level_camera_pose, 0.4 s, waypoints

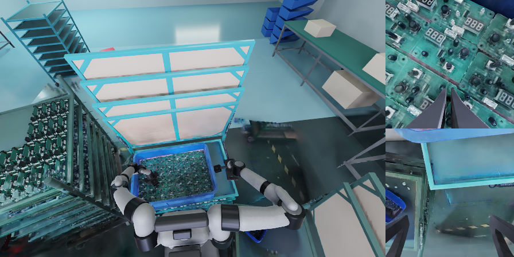R 227 1006 408, 2 100 3, -7 -3 100, 89. L -293 1196 388, 36 83 -44, -78 0 -63, 5. Camera 1218, -1 79 62, 100 2 0
R557751352502600503493497600089 L427799347536583456422500437005

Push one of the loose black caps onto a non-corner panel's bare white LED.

R557752352502600503493497600089 L428794346534583455420500439000
